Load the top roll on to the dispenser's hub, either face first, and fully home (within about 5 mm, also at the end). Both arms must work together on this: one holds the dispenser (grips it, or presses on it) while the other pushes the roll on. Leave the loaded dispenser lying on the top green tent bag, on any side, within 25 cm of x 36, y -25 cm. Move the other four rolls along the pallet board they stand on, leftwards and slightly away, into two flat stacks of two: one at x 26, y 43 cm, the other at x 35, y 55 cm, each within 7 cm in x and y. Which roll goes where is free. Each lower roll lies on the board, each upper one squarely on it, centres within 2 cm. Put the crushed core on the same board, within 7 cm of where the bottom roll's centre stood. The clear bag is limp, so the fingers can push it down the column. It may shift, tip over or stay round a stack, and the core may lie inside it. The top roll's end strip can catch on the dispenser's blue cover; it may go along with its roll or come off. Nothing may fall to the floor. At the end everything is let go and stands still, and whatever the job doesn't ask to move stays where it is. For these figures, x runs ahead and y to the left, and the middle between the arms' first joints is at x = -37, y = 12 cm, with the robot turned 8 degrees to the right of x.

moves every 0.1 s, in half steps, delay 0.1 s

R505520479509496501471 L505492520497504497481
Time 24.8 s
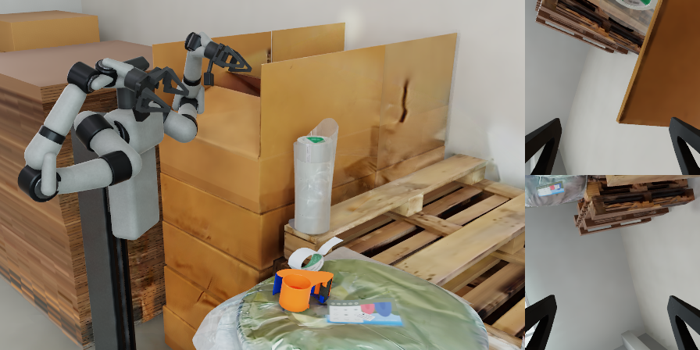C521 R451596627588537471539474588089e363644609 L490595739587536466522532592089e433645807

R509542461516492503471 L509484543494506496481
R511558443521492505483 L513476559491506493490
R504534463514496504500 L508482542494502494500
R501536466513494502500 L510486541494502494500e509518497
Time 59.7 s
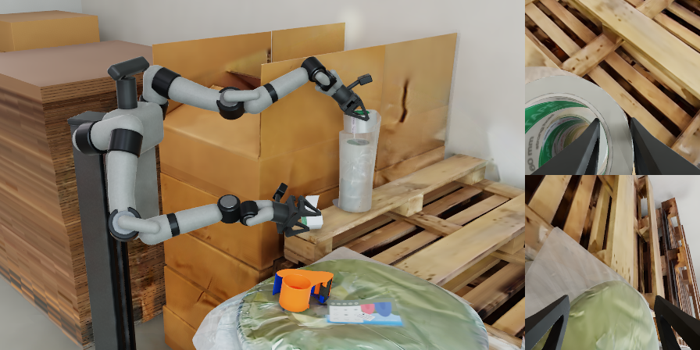C521 R541692656589536527544417466068e411678623 L589639747573568497498498400025e477619720

R513486430517516517500 L530444470507512472490
R513480442512514511500 L529452481505512473490
R513484442513516512500 L526458472501514472490
R512494432517520519500 L531456457499520466490
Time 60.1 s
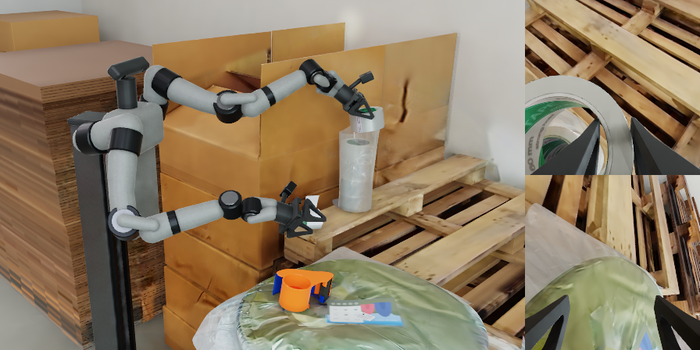C521 R542690644587543522548426453068e412677622 L593635740580559493491501400025e475621715

R511494447511514513500 L523454462499516475490
R511484454510514511500 L517456458499518475490
R509490448517518517500 L521446457501520466490
R507492430518524521500 L520448450499524462490
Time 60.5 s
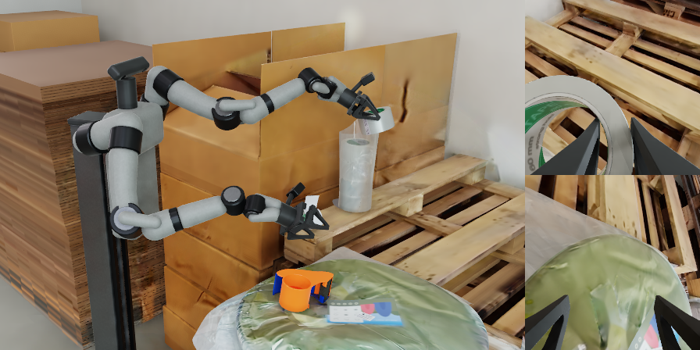C521 R543690634583552517551438441068e414675621 L597633731587547483479502402025e474626711

R506486432517524519500 L515456441498528465490
R501486444519522519500e527486505 L506456440498528465490
R500488445518524521500e529484504 L503452448498526465490e496536489
R496492448518524521500 L497452450498528465490e497538491
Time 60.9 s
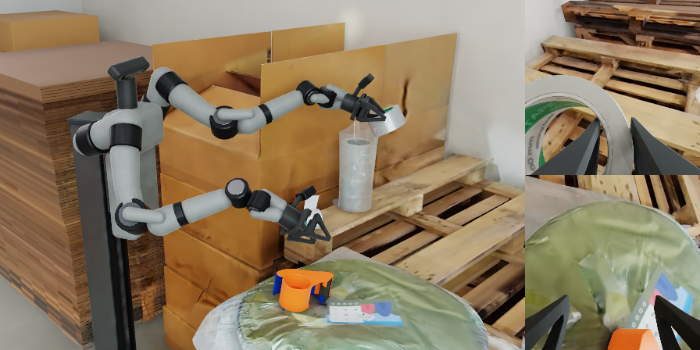C521 R542690621576564511548455425068e418672621 L600631720590528466463506408025e472632707

R493488450517524519500 L493456450498528465490
R488488447516524520500 L485458452499528466490
R483490451516524522500 L479454448499530466490
R479490454516524522500 L476454449496530465490
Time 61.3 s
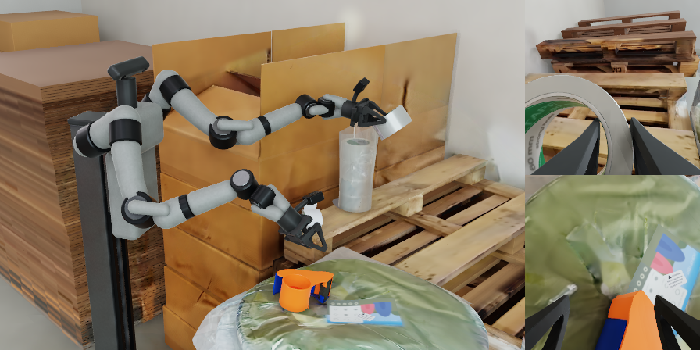C521 R539691610566575506540472413068e423666621 L598630710584511448446513417025e471640706

R478488455516524520500 L471456449496530465490
R474488456516526520500 L465460449497530467490
R469490456516526520500 L460460448497530469490e497536503
R466490457514526521500 L456458448495530468490e498538505
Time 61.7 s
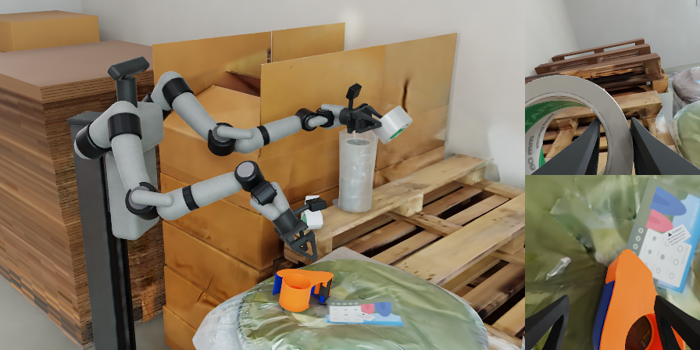C521 R533691602554584504527487405068e426659619 L593629699572496431433520429025e470645706

R461490457514526521500 L453466451495530468490
R457490458514526521500 L450476456494530470490
R452492460514526521500 L446478445492532473490
R470492477508516512500 L462470460497520480490
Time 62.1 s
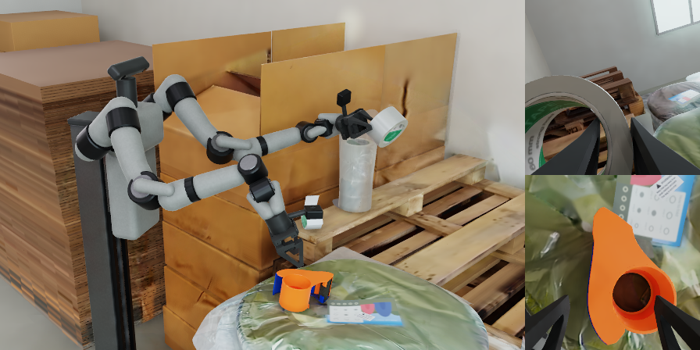C521 R524690594542591505510501400068e429652618 L584629688554481418422528443025e469652706

R492492488501506504500 L464470464495518480490e498524505
R502496499 L451468452491524476490e496532508
L457476462495520479490
L460484470494516483490
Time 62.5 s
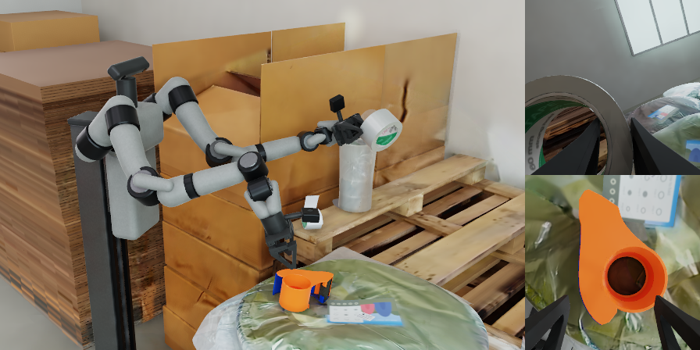C521 R521689591539592504505503400068e429649617 L575629679537472411417533455025e468657707

L449480457491522482490
L451476452491522482490e496530512
L450476448490522483490e495536517
L449486457488522485490
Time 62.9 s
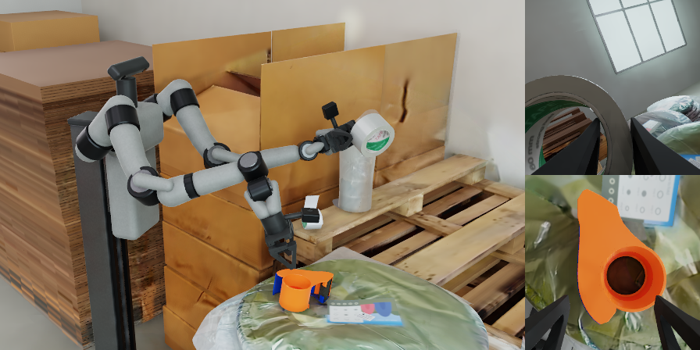C521 R521689591539592504505503400068e429649617 L565629667519464409413537467025e466661707

L456494471489518487490
L449492457490522489490
L441482449487524488490e493526509
Re498488494 L438476446487524488490e492530513
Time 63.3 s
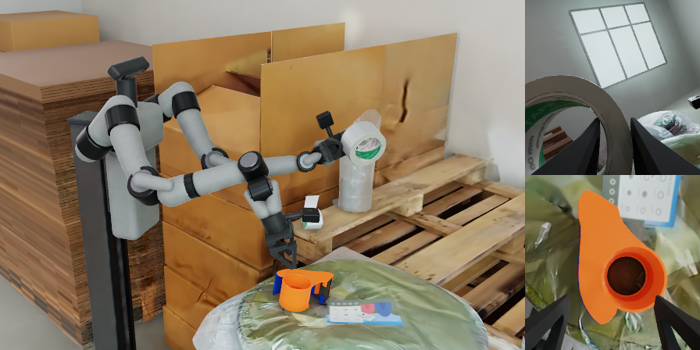C521 R521689591539592504505503400068e429649617 L559633662508458410410537475025e465665707

Re498488494 L442492457490520491490
R499496492 L447504470488518496490
R498496488 L440504464488522496490
L432490458487524494490e488528513
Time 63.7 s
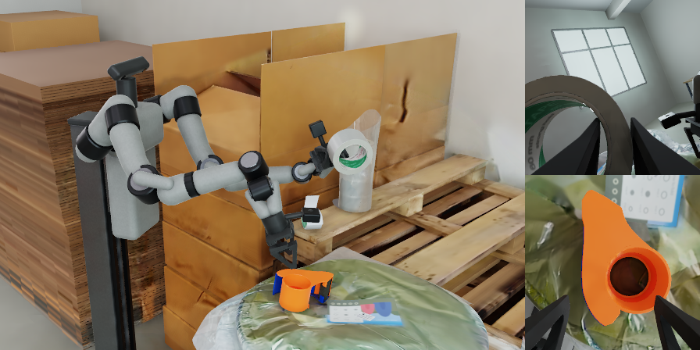C521 R521690592538592505505503400068e429648617 L547638652493451413407534488025e461671707

L430486459487524494490e490532520
L440504468493522498490
L448518487494520502490
L436516482494524502490
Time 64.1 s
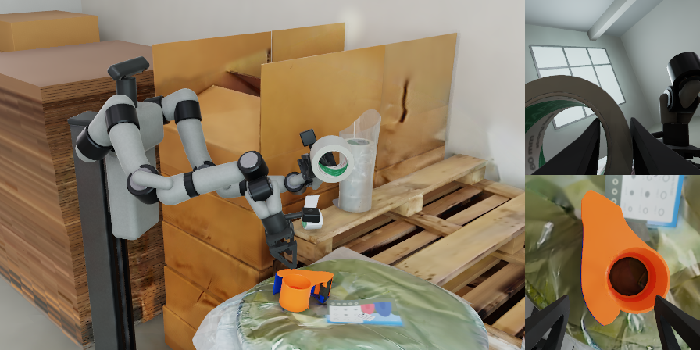C521 R521689592538592505505503400068e429648617 L535639645481446418406533501025e458676708

L433510479494524500490e489532529
L435508485492524501490e493532541
L440522492496522501490
L449534499499520504490
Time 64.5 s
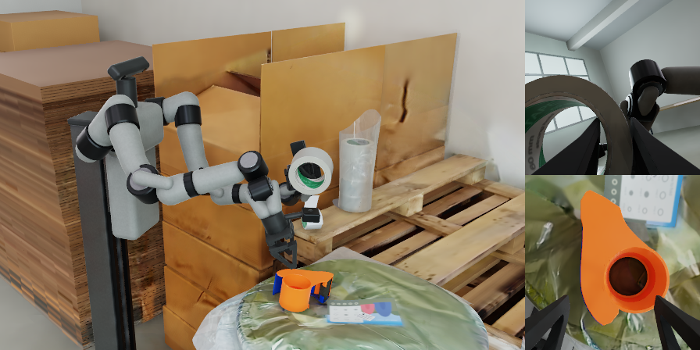C521 R521689592538592505505503400068e429647616 L523644640469442425406529516025e455682712

L461516499500514500490e498518530
Re499488496 L469502503496510495490e510510533
Re498486494 L473498503495508493490
L472506499496510495490
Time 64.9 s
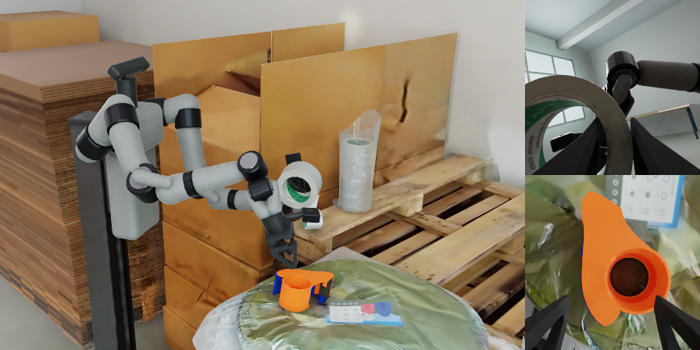C521 R522689592539592505505504400068e429647616 L516652640464441427407525526025e452687717

L480500503496508495490
R501502504 L482498502496506495490e516500526
R502502506 L482496502496506495490e517498530
L485494501498506494490
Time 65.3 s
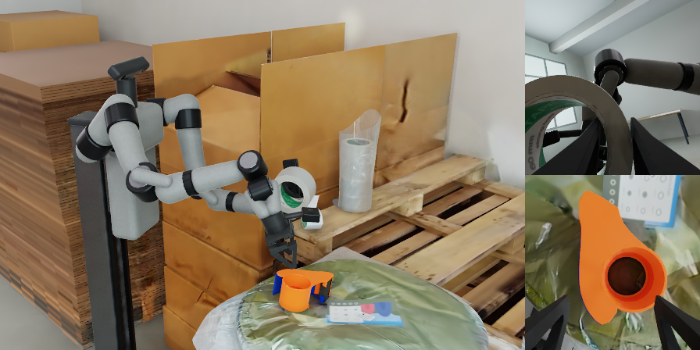C521 R521689591538592505505503400068e428646616 L512656640461440431408524531025e452688719

L493494505
L488490502496502495490
L486492503496504495490e516494520
L482492502496506495490e519492523
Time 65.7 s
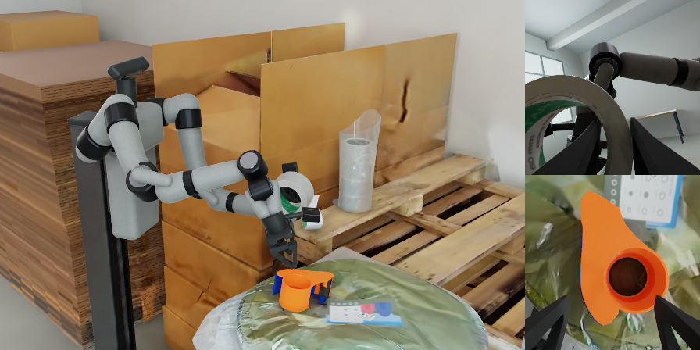C521 R522689592538592505505503400068e428646616 L510658640460439431408523533025e453688722

Re496488495 L490490501498504494490
Re496488495 L501486504496500495490
R498496494 L501480502495500493490
R497498492 L499474503495498493490
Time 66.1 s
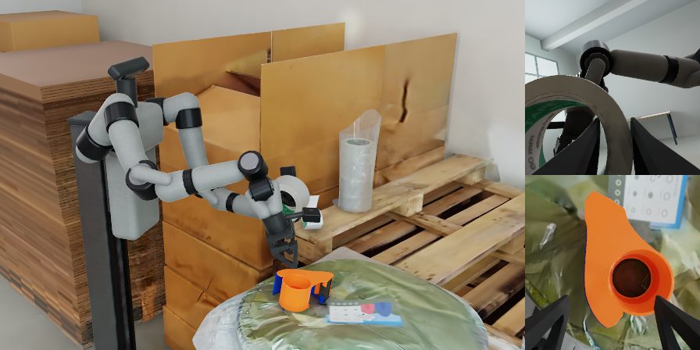C521 R522690592538592505505503400068e428644616 L509661640459440432409522536025e454688725

L499472503495498493490
L497472503495500491490
L498482501496500495490
L498492501
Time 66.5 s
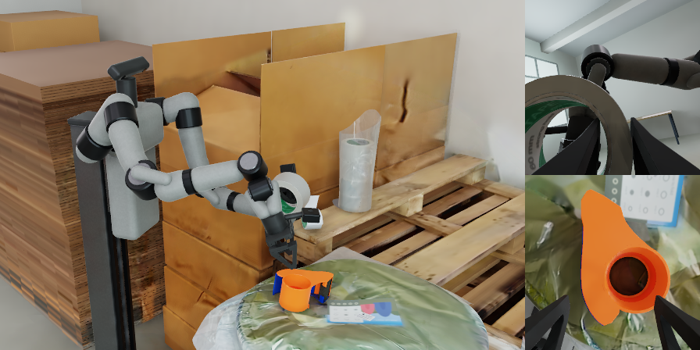C521 R521690592538592505505503400068e428644615 L509659640458440432409524535025e455687725

hold
hold
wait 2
R503504503
R506508504
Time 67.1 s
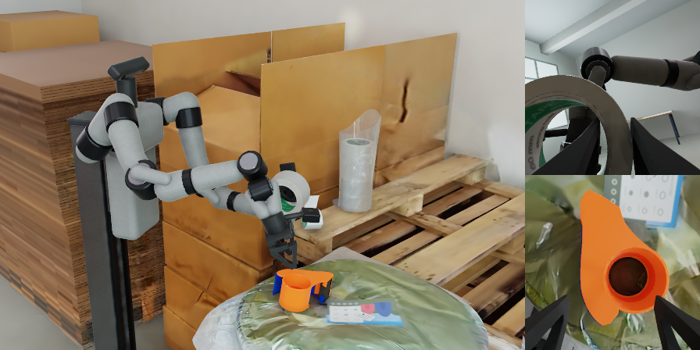C521 R521690591538592505505503400068e428644616 L509658640457439433410525535025e455687724

R509512507503500501500
R510514511
R513510512
R513510512
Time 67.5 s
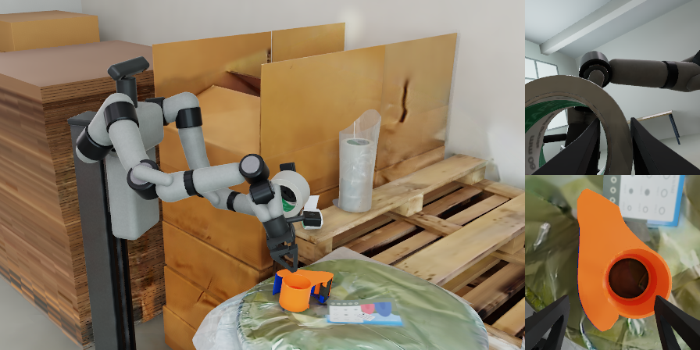C521 R523692592538592506504504400068e430644617 L509658640457439433410525535025e455687724

R512512511501500502500
R512512509e512490509
R510512511503500501500
R511510513
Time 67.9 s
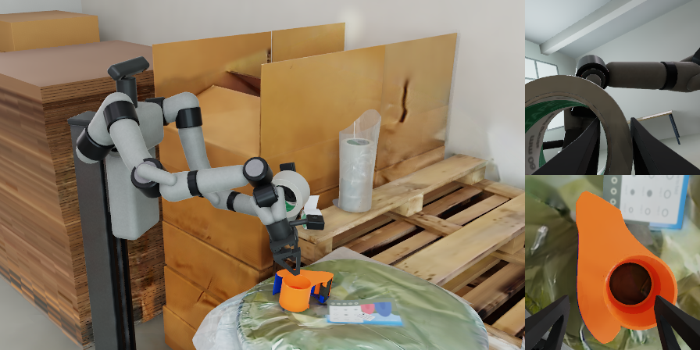C521 R524694593537593506503505400068e432644618 L509658640457439433410525535025e455687724

R512510511
R512510511
R510508509
R507510508
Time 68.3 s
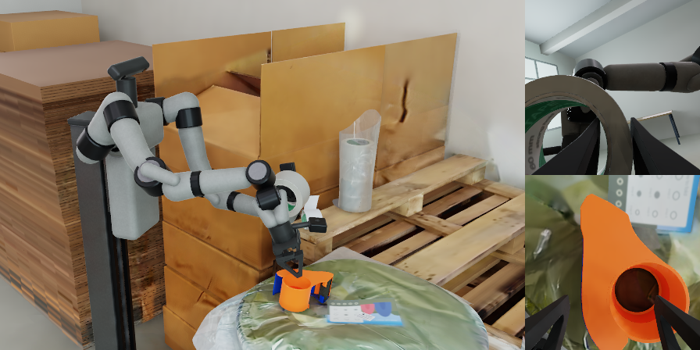C521 R525696594537593507504506400068e433643619 L509658640457439433410525535025e455687724

R502516506e503498503
R499518504e501498502
R498520505
R497516499
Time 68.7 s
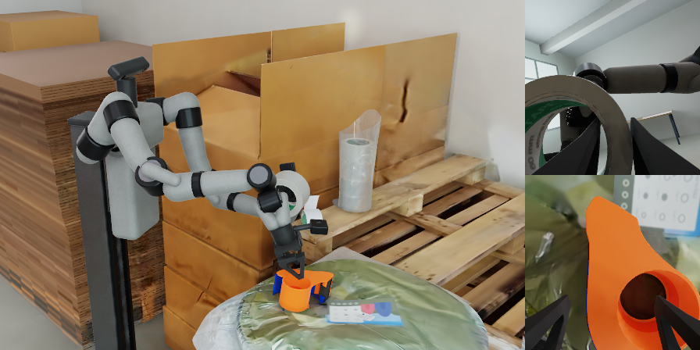C521 R527698595537592507504506400068e433644620 L509658640457439433410525535025e455687724

R496518501
R496516501
R497516503
R499516503
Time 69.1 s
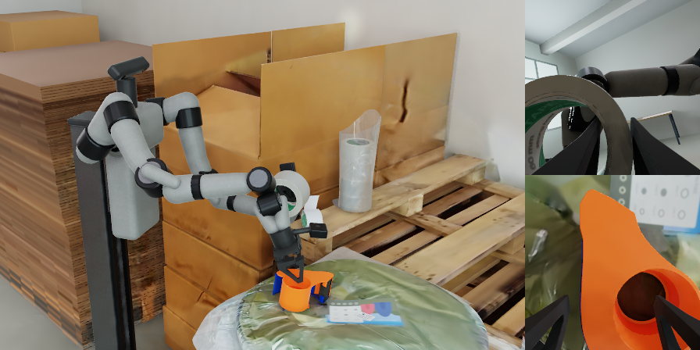C521 R526701595537593506504505400068e433645620 L509658640457439433410525535025e455687724

R497520503
R498520505
R499512504
R501504504
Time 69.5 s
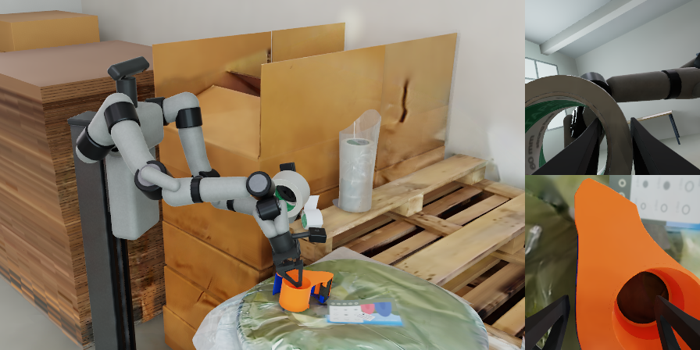C521 R525704595536593506504505400068e433646620 L509658640457439433410525535025e455687724

R503498503
R503498503
hold
hold
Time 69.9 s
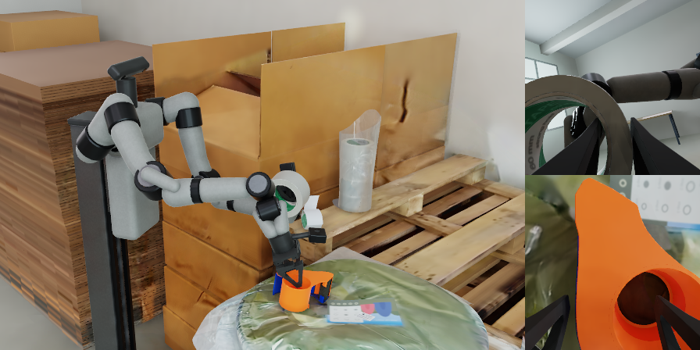C521 R525704595537593506504505400068e433646620 L509658640457439433410525535025e455687724

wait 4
R501500502500502500460
R501500502500502500460
R498502501501500502460
R498504501501500502460
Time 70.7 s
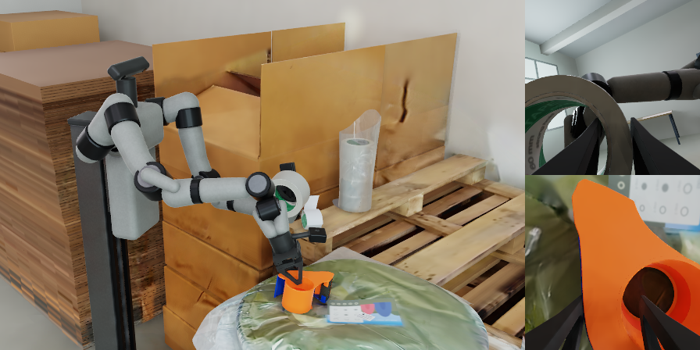C521 R526704594537593506504505400043e433647620 L509658640457439433410525535025e455687724

R499502503501500502460
R499502503501500502460
hold
R499502503
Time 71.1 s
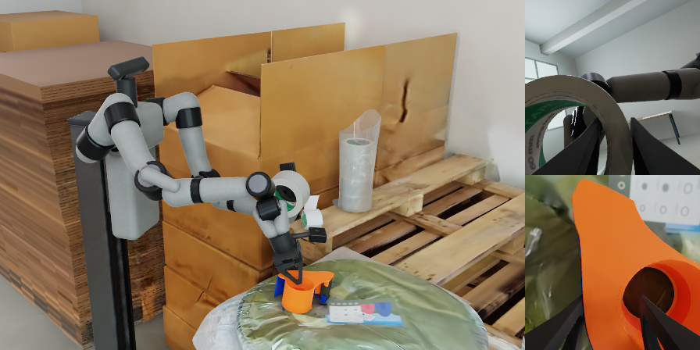C521 R526704595537593506503505400043e433646620 L509658640457439433410525535025e455687724

hold
hold
R498490501
R498478501
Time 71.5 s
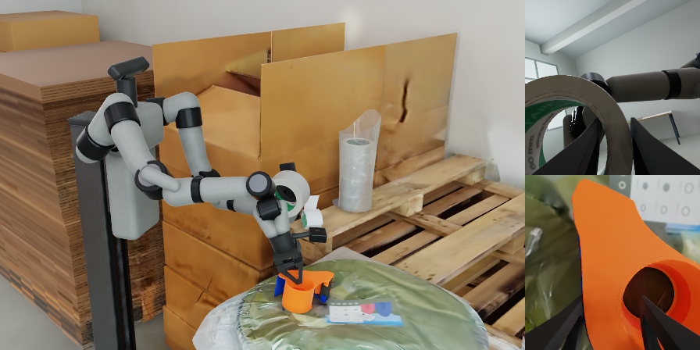C521 R526703595537593506503506400043e433646620 L509658640457439433410525535025e455687724

R498454501515502495490
R501428502529502485490
R497418492532502482490
R493424487530504483490
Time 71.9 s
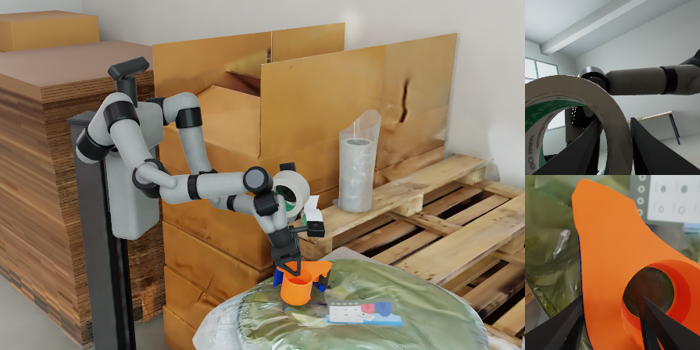C521 R525697598539590521504521402043e431644618 L509658640457439433410525535025e455687724

R490444497533502486490
R490456501533502486490e476488479
R487464500533502486490
R487462492533504484490
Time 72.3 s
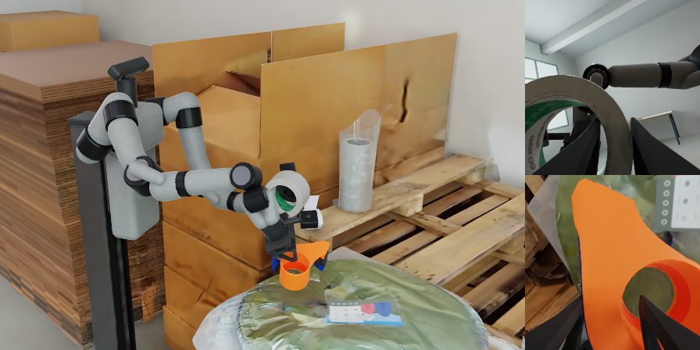C521 R523687600547578542506544410043e427641614 L509658640457439433410525535025e455687724

R485464493533504484490
R485468499533504486490
R486468503535502485490
R486464503535502485490
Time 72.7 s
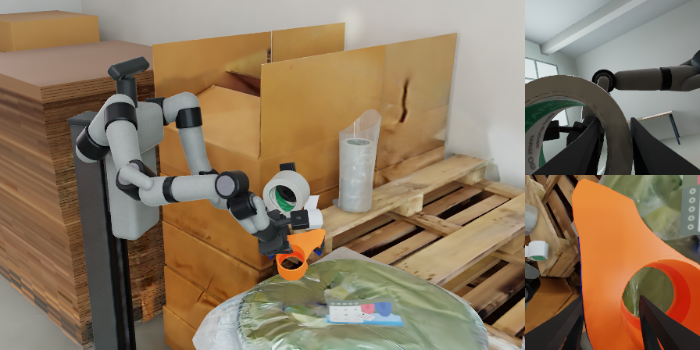C521 R520681601555558560510567426043e423644611 L509658640457439433410525535025e455687724

R485462501535502485490
R483466500533504486490
R483468500536504487490
R484470502536502487490e480504490
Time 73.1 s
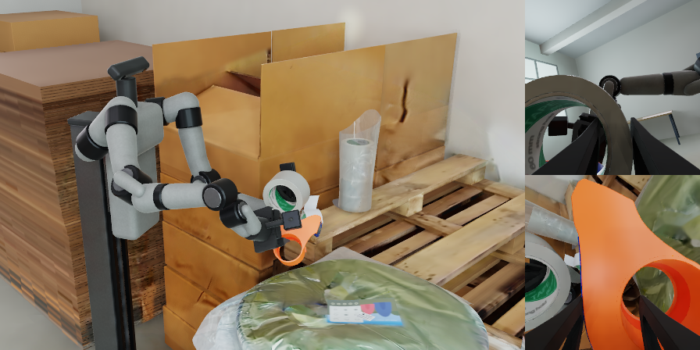C521 R517674603560538570516581443043e420646610 L509658640457439433410525535025e455687724

R485466501536502487490e482504492
R483464495531504487490
R485462499535504485490
R482470504533502486490
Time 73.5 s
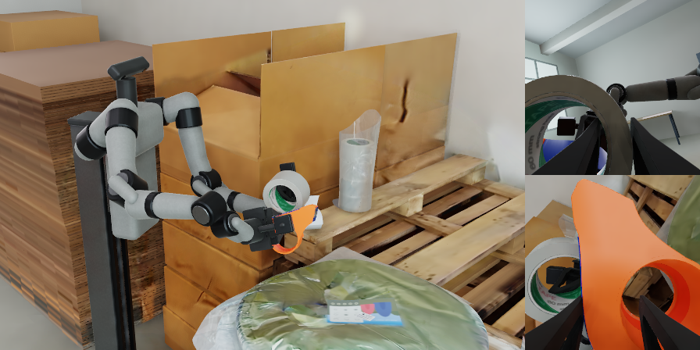C521 R514667604564510576523592468043e417650609 L509658640457439433410525535025e455687724

R485468505535502485490
R486464507535502485490e482522498
R486466509535500485490e483522500
R485470501531502487490
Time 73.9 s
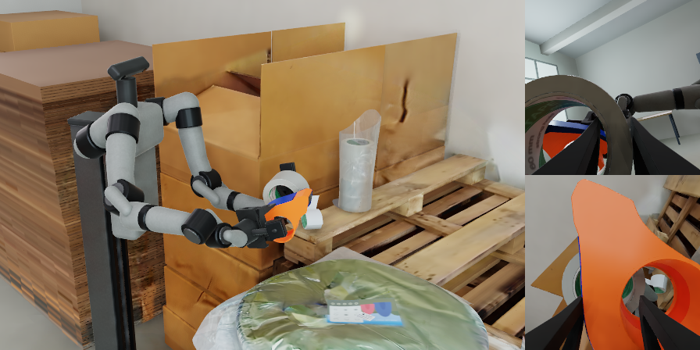C521 R511661607564484576532594493043e414657610 L509658640457439433410525535025e455687724

R485468499533504486490
R486470509536502487490
R493484509521500493490e487520505
R497496503e485496493
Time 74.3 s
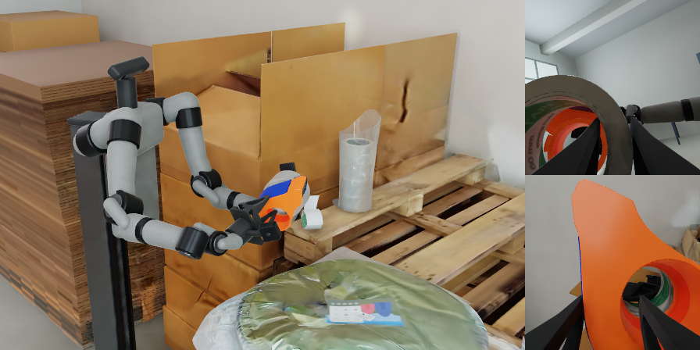C521 R509657608562463569539591514043e413663612 L509658640457439433410525535025e455687724

R497494492
R497482486496504495490
R500484494
R501484496
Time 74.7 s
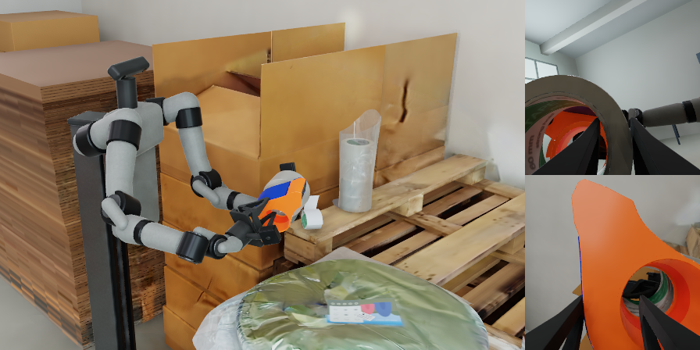C521 R508657608563464569538591513043e412663612 L509658640457439433410525535025e455687724

R501490496
R501494497
hold
hold
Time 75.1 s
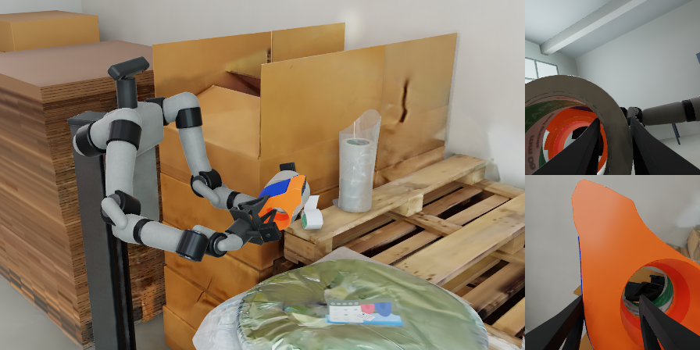C521 R508656608563463569539591513043e412663612 L509658640457439433410525535025e455687724

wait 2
L499504498496496501490
L499510496491492503490
L498514494487490507490
L500512494491494505490
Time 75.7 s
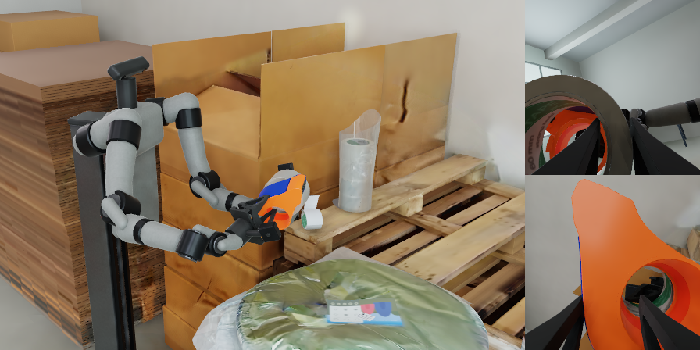C521 R508656608563463569540591512043e412663612 L508658640460437434409527530025e454688723

L499508492e510494505
L500502489e518488508
L499500485
L502500487
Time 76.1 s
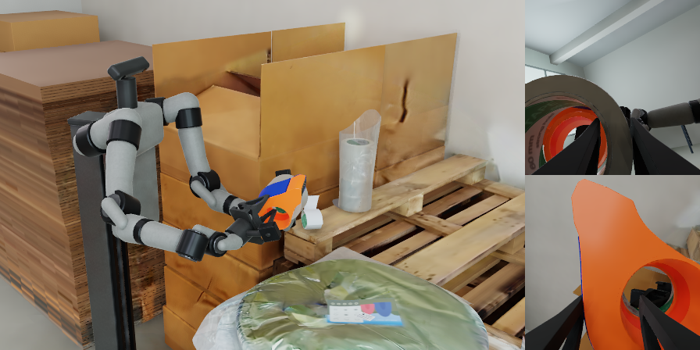C521 R508656608563463569540591512043e412663612 L507661639461434435408526529025e454687723

L499494485
L495490485
L493490487e509494507
L495494485e511492507
